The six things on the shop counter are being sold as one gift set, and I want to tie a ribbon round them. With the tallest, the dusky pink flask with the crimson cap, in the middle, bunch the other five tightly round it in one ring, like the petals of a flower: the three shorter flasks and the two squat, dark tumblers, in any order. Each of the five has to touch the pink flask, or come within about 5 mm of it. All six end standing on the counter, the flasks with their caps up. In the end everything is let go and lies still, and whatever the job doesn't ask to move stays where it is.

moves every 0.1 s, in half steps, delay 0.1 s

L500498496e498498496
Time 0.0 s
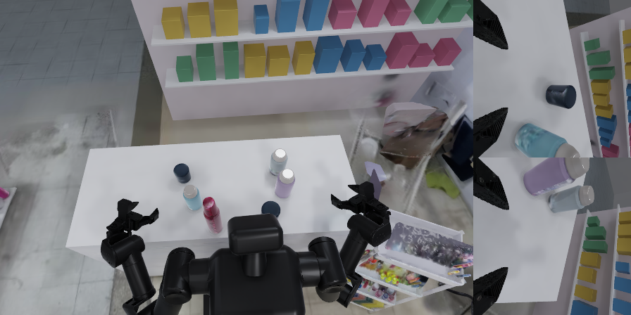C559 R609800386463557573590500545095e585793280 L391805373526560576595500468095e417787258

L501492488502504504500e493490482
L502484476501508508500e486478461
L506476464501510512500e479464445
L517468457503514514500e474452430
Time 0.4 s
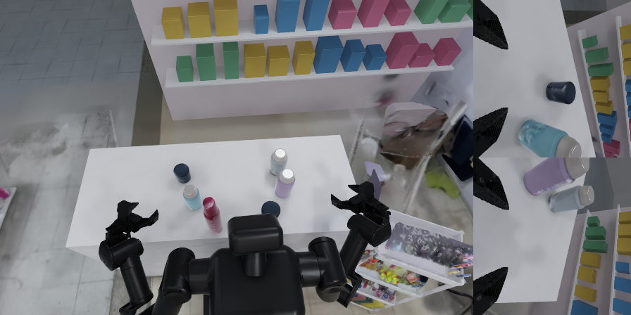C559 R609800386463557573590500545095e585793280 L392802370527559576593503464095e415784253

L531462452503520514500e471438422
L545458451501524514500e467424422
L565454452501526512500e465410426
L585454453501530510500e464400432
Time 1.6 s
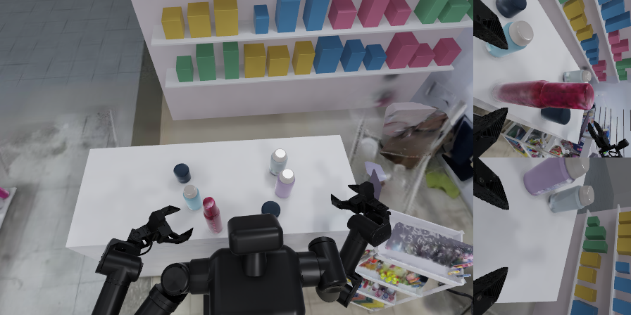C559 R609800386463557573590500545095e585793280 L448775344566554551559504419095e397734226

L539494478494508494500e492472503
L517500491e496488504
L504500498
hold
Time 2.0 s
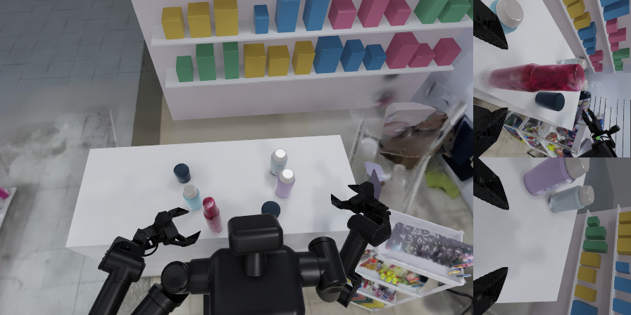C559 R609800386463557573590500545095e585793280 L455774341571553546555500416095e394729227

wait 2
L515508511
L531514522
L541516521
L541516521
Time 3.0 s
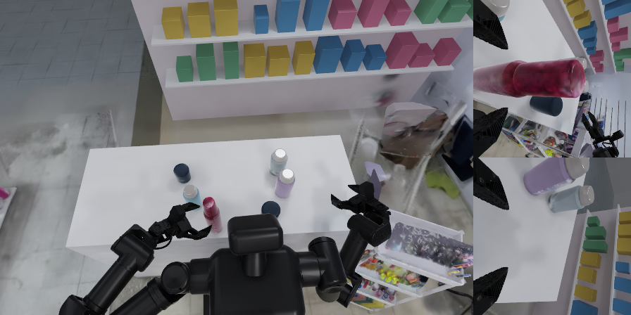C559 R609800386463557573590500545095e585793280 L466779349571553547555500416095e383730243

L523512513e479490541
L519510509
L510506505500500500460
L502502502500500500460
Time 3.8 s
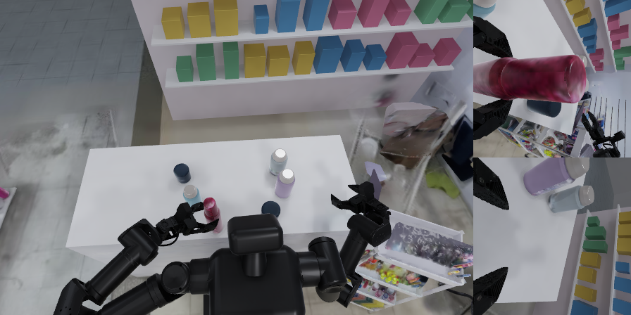C559 R609800386463557573590500545095e585793280 L471781351571553546554500416066e379729251

L498500502500498500460
L500478500
L500456500
L502464502
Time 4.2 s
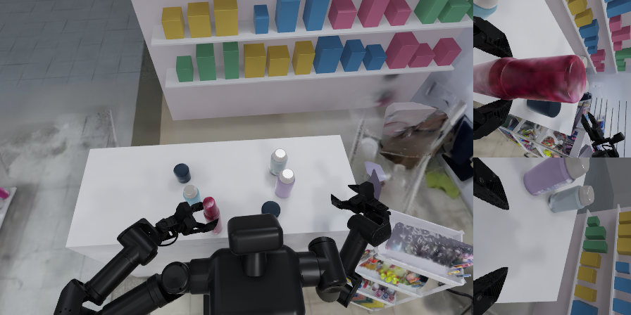C559 R609800386463557573590500545095e585793280 L470781351571554546555499417066e379729251

L500486504
hold
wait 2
L525494518
L550492535
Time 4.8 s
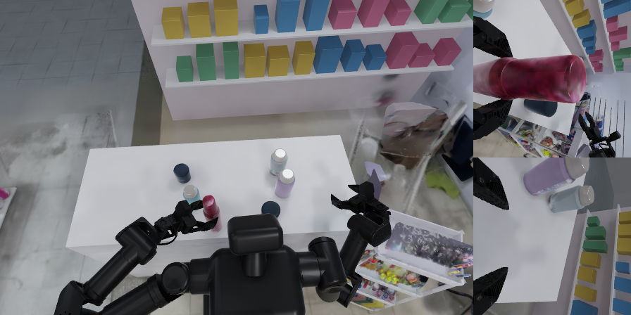C559 R609800386463557573590500545095e585793280 L471776352571553547556500417066e379729253

L539494522
L537498522500504500490
L548498535
L560496538
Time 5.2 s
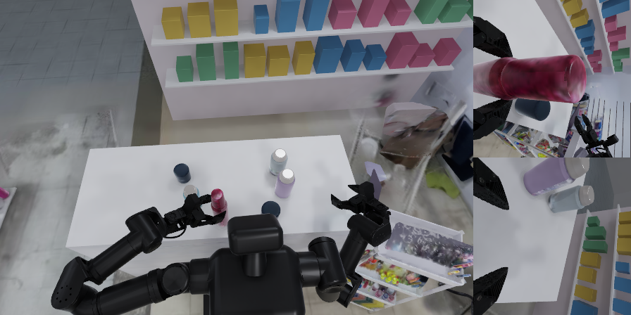C559 R609800386463557573590500545095e585793280 L480775358571553547555500417066e375727270

L562498538
L562502540
L562504538500504500490
L537504520
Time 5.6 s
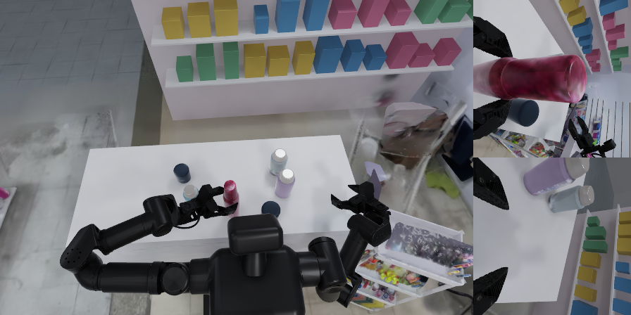C559 R609800386463557573590500545095e585793280 L491774366571553547555500417066e374723291

L537502520
L552500533
L564498538
L537500522
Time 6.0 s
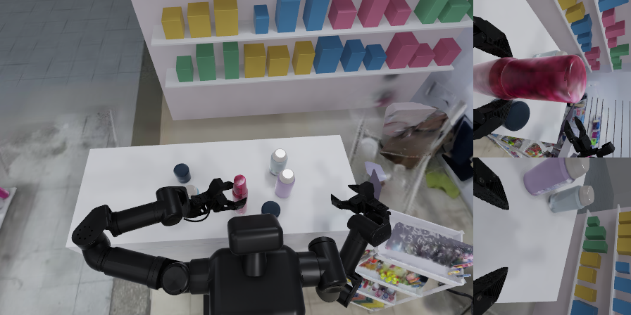C559 R609800386463557573590500545095e585793280 L502774373572553546554500416066e379721308

L539502519
L556504526
L568504528
L566510526
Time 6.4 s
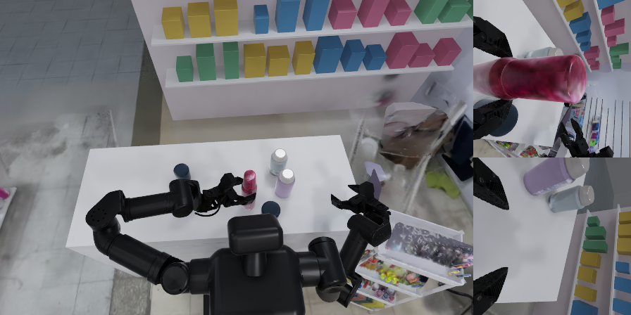C559 R609800386463557573590500545095e585793280 L512775377572553546554500416066e387720321

L559514522
L549516515500498500490
L526510508
L524508504
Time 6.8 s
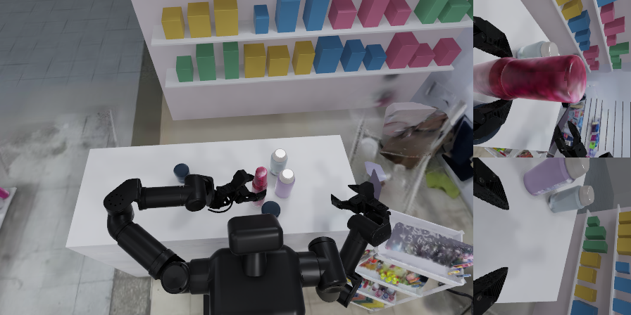C559 R609800386463557573590500545095e585793280 L522777381571553547554501416066e396720333

L525508510
L526508508
L516506505
L510506497
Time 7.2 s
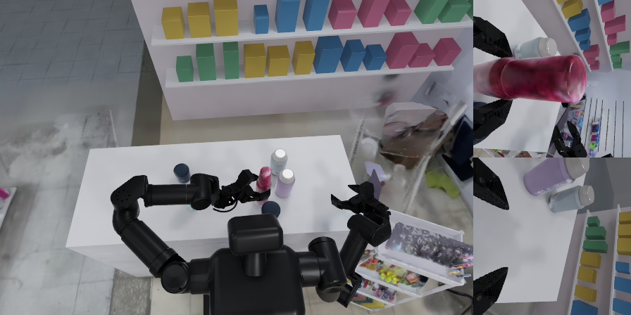C559 R609800386463557573590500545095e585793280 L527778383571553547555501416066e399721336

L506508492
L505508490
L505508490
L505508490
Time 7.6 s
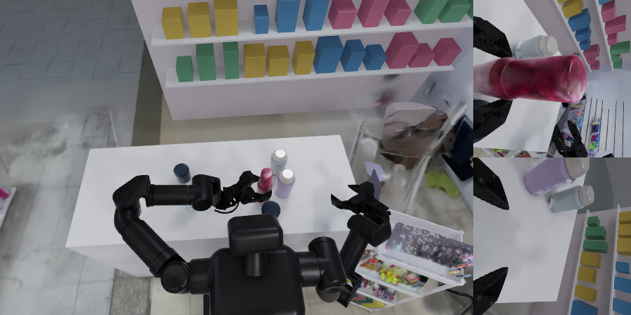C559 R609800386463557573590500545095e585793280 L528779382571553547555500416066e400722337

L504508492
L502508494
L502508494
L502506496
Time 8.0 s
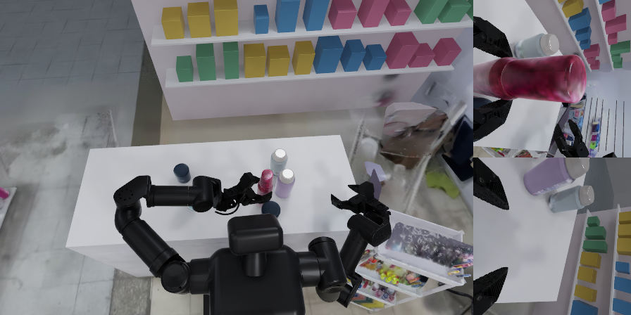C559 R609800386463557573590500545095e585793280 L528781381571553547555500416066e400723337

L502504498
hold
hold
L502502496
L502502494
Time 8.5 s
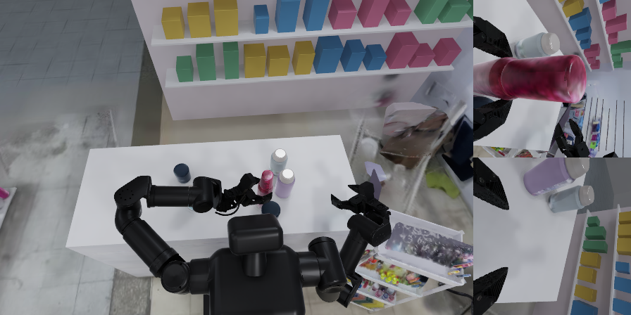C559 R609800386463557573590500545095e585793280 L528781380571553547555500416066e401723337

L502502496
hold
hold
hold
hold
L498502498
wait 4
L500502500498500500515
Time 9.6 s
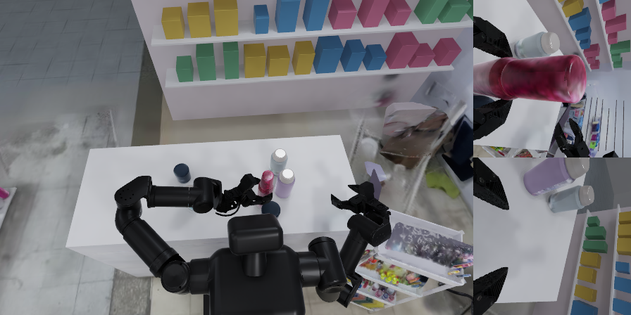C559 R609800386463557573590500545095e585793280 L529781380571552547555500416066e401723337

L500502500498500500515
L500500500500500500513
L500498502500500500507
hold
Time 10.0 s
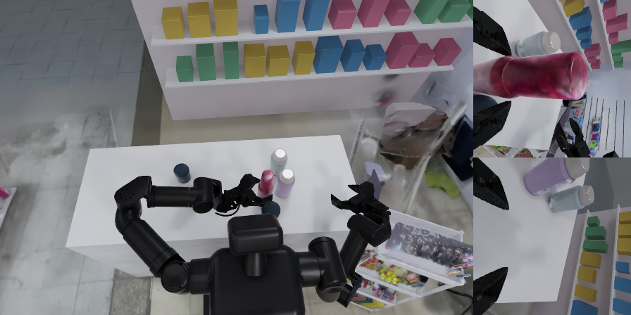C559 R609800386463557573590500545095e585793280 L529782379571553546555500416078e401724337

hold
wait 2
L479488487
L456478471
L444472466
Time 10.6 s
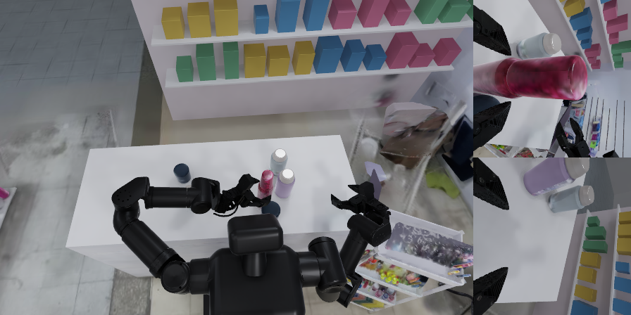C559 R609800386463557573590500545095e585793280 L526780378571553546555500416080e398723334

L442472470
L438480494500502502515
L435488518500504504515
L440490530502502502512
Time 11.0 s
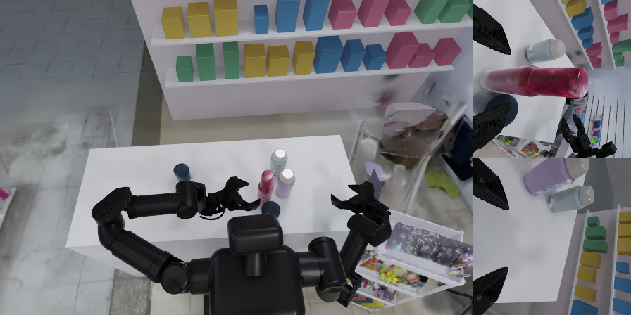C559 R609800386463557573590500545095e585793280 L513776374572554544553499415086e388720323

L442494536500502502505
L439500538498502504500
L439500544500500504500
L439502542500502504500
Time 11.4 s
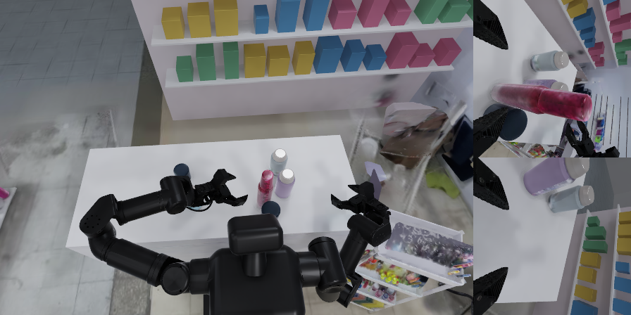C559 R609800386463557573590500545095e585793280 L502776380572556541550500414095e382719315

L437504542498502504500
L439504542498502504500
L441504542500502504500
L439506544500502504500
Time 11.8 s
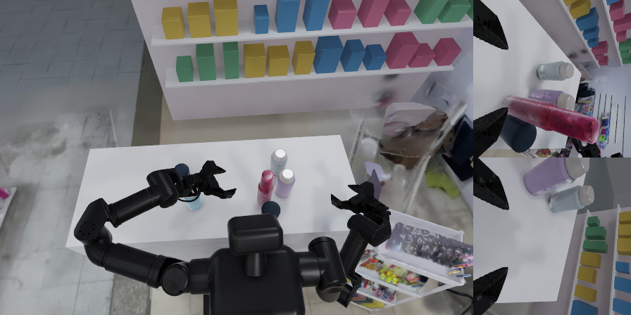C559 R609800386463557573590500545095e585793280 L490776388572558538547500412095e380719310

L441506540498502504500
L439508540498502504500
L439508542500504502500
L441510542500502502500
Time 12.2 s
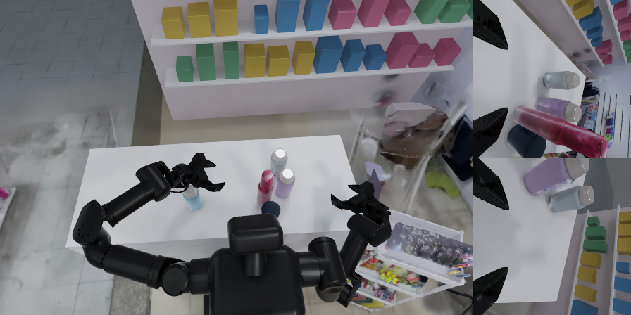C559 R609800386463557573590500545095e585793280 L478777396572560535544500410095e380719309

L439514538498502504500
L440514536
L442514536498502504500
L442520532
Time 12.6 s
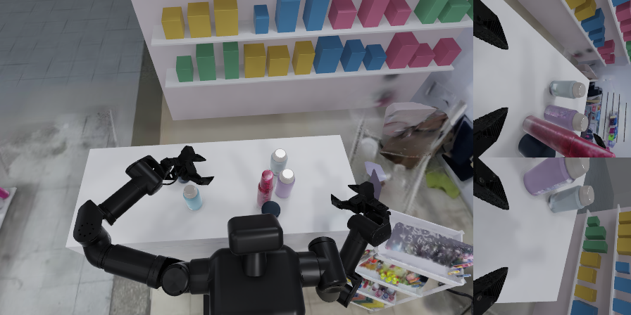C559 R609800386463557573590500545095e585793280 L466779403571562533542500409095e380719309

L440520534500504504500
L440522530
L442526528498502504500
L438532524496502506500
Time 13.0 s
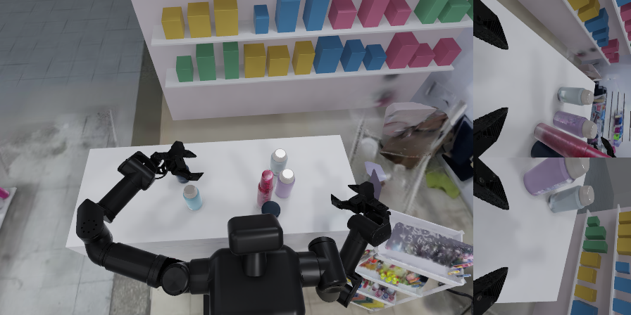C559 R609800386463557573590500545095e585793280 L454782410571564531539501408095e381720311

L440532522
L443534518498502504500
L441542512
L443542510498502504500
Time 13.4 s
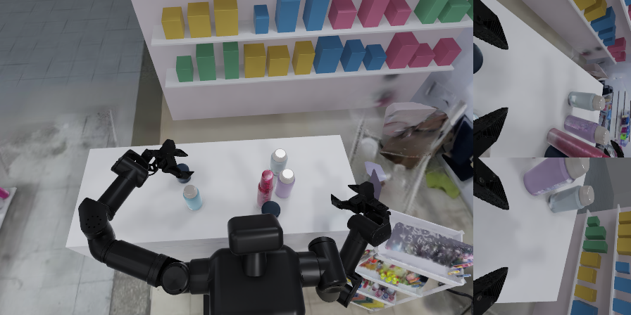C559 R609800386463557573590500545095e585793280 L442788414569566528538500407095e382721314

L442546504498500506500
L444544504498500506500
L448544501
L468530502
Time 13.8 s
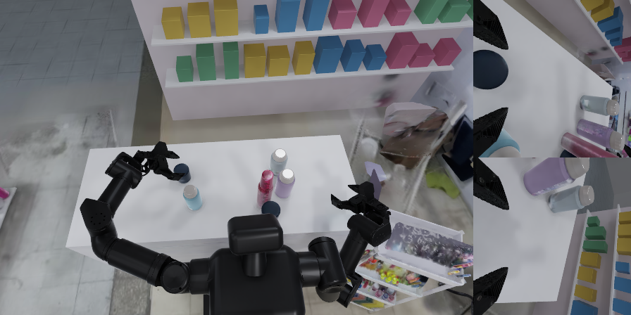C559 R609800386463557573590500545095e585793280 L430796415568568527537500407095e383724316

L474526498498500502500
L478524499
L476526498498502504500
L480522497
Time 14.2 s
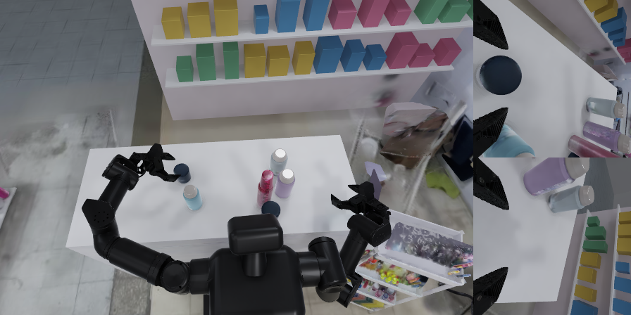C559 R609800386463557573590500545095e585793280 L424801415567569527537500407095e384726317

L486516499
L488514499
L490512497
L492512497
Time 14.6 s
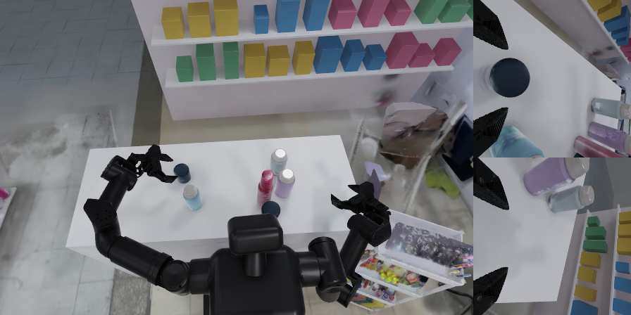C559 R609800386463557573590500545095e585793280 L421803416567570526536500407095e384727318

L492512497
L494510498
L494510500
L498508500
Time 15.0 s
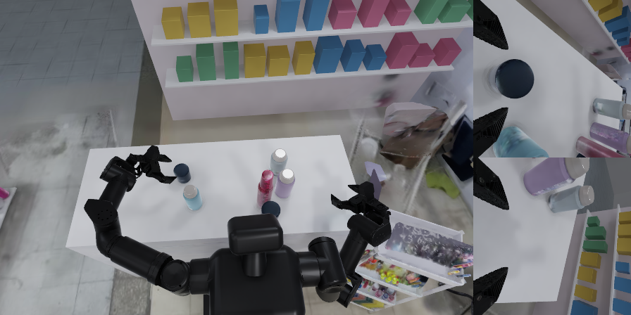C559 R609800386463557573590500545095e585793280 L419804415566570526536500407095e385728318

L500506498
hold
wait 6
L514518505
L526536508
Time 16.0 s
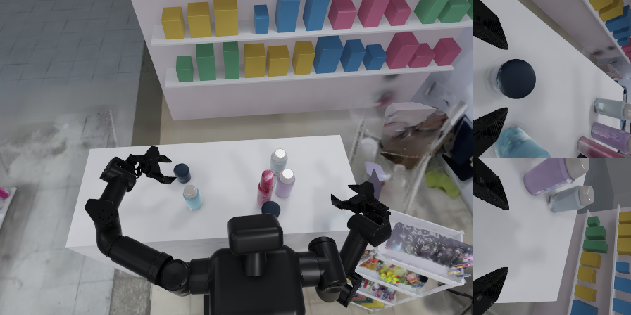C559 R609800386463557573590500545095e585793280 L419806416566570526536500407095e385729319

L530542508
L524538508
L514522505
L510516505
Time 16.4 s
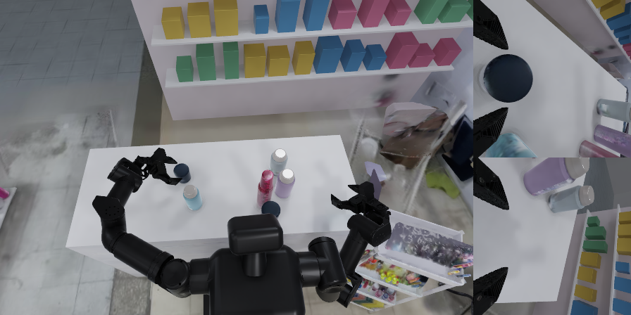C559 R609800386463557573590500545095e585793280 L425813417567570525536500407095e388732322

L510516507
L508512504500500502460
L502504502500500502460
L498500502500500502460
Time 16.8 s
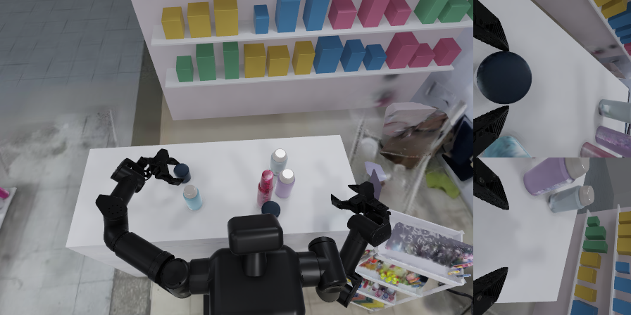C559 R609800386463557573590500545095e585793280 L426815418566570525536500407091e389733324

L498502500500500500460
L500500500500500500460
L500500500500500500460
L500478500
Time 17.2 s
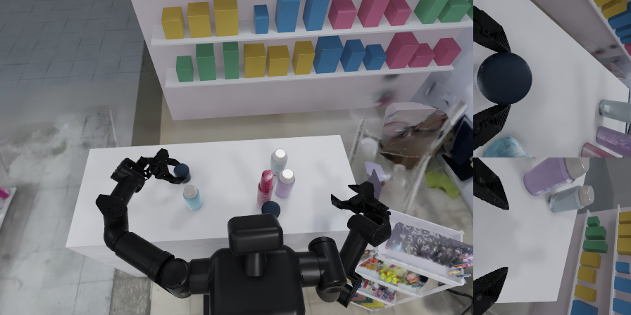C559 R609800386463557573590500545095e585793280 L426815418566571525536500407079e389732323

L500456500
L500460504
L500480506
L500496502
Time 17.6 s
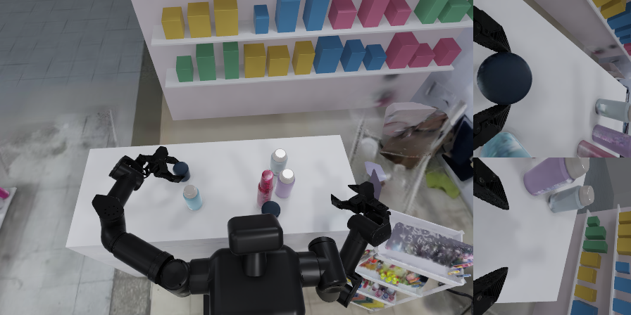C559 R609800386463557573590500545095e585793280 L426810418566571525536500407079e387730322

L500496502
L498496502
L498496502
L500496502
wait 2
L528492502500504500490
L556488500500508500490
L576484499502512500490
L576484497500514500490
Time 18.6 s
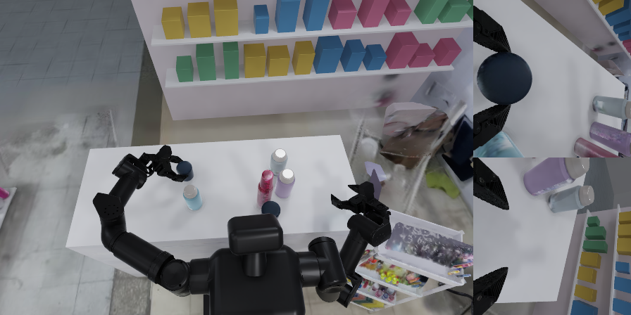C559 R609800386463557573590500545095e585793280 L433809418567571523533500406079e388729323

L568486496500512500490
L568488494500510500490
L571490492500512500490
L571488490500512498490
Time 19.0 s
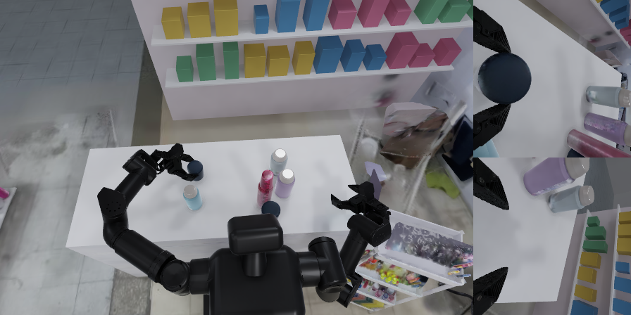C559 R609800386463557573590500545095e585793280 L445807417568571519527500404079e390727326

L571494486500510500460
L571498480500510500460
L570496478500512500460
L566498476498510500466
